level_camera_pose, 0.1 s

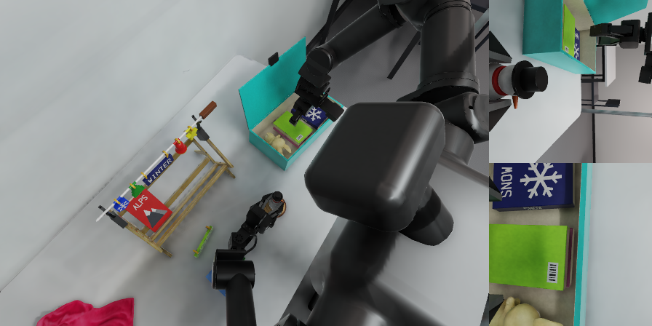R 218 867 625, -3 99 10, -65 6 -76, 89. L 109 904 291, 63 25 74, 76 0 -65, 38. Camera 989, 0 90 44, 100 0 0
R555717406497599510435506424089 L527726323563525574576500435038

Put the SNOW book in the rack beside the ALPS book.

R562725419504599511435510425098 L528726323563525574576500435027
